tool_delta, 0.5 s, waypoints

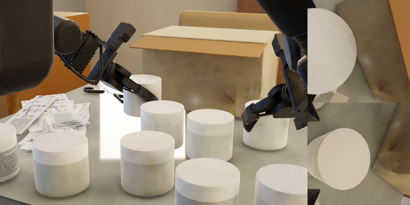R 267 350 925, -10 72 69, 99 1 14, 108. L -18 343 1119, 62 63 45, 58 1 -81, 99. Camera 397, 0 30 95, 100 0 0

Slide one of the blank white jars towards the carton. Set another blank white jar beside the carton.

R482503502502500497467 L505509508501500499460
